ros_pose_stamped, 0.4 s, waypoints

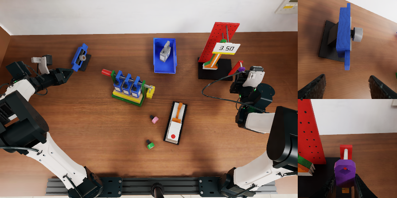R 444 -352 112, 97 -8 -24, -8 -100 0, 21. L 484 418 73, 71 -48 -52, -21 -84 50, 54. Camera 56 36 790, 37 1 -93, -1 -100 -1
right_pose: {position: {x: 0.4439, y: -0.3524, z: 0.1122}, orientation: {x: 0.787, y: -0.032, z: 0.616, w: 0.026}}
right_gripper: {position: 0.0212}
left_pose: {position: {x: 0.4839, y: 0.4183, z: 0.0728}, orientation: {x: 0.871, y: 0.011, z: 0.401, w: 0.283}}
left_gripper: {position: 0.0537}

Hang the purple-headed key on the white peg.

right_pose: {position: {x: 0.4460, y: -0.3523, z: 0.1103}, orientation: {x: 0.786, y: -0.032, z: 0.617, w: 0.027}}
right_gripper: {position: 0.0077}
left_pose: {position: {x: 0.4839, y: 0.4182, z: 0.0727}, orientation: {x: 0.871, y: 0.011, z: 0.401, w: 0.283}}
left_gripper: {position: 0.0530}
